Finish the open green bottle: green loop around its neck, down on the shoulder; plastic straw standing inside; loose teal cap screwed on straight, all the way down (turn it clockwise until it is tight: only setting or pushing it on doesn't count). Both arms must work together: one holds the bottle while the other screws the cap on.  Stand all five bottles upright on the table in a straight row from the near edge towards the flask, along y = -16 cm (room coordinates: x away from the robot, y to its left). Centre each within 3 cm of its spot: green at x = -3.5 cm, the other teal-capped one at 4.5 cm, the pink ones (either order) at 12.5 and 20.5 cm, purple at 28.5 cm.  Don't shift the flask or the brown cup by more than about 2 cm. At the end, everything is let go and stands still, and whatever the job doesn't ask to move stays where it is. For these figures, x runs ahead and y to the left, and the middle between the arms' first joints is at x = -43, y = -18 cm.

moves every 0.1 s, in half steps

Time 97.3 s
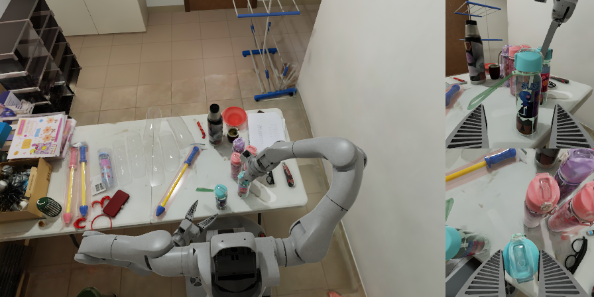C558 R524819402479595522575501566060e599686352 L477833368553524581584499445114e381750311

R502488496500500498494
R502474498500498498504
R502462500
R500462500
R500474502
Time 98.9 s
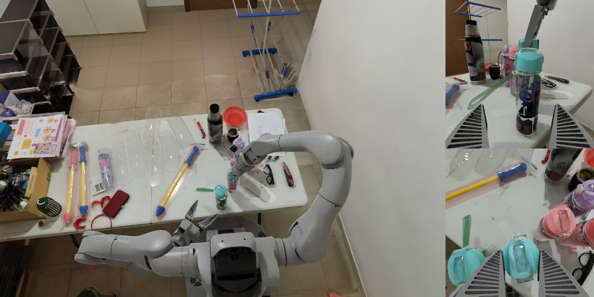C558 R508811405478595522573501568060e587683357 L477833368553524581584499445114e381750311

R443512505e457524533
R436512501e455528532
R456514496
R460518493
R450516492
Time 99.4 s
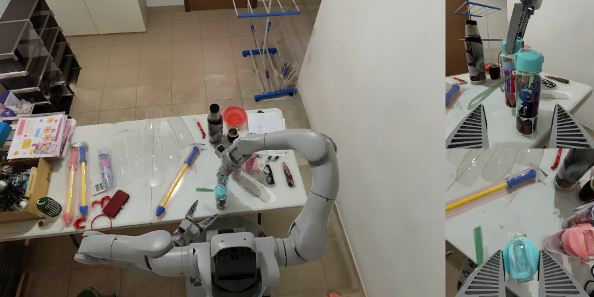C558 R495812406479595522573501568060e578687362 L477833368553524581584499445114e381750311

R458520495
R474524498
R488524499
R496522500e501524510
R500518500e505522508
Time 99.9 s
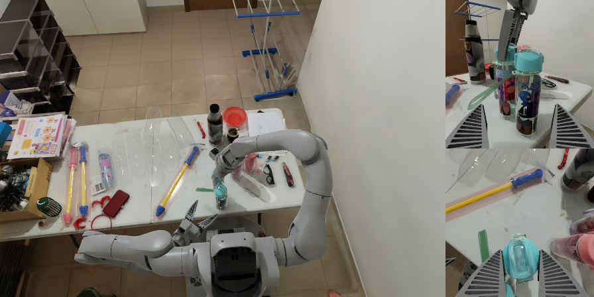C558 R489817405479595521573501568060e572690365 L477833368553524581584499445114e381750311

R502514500
R500508502
R500506502
R500504502500498500525
R500504502500498500525
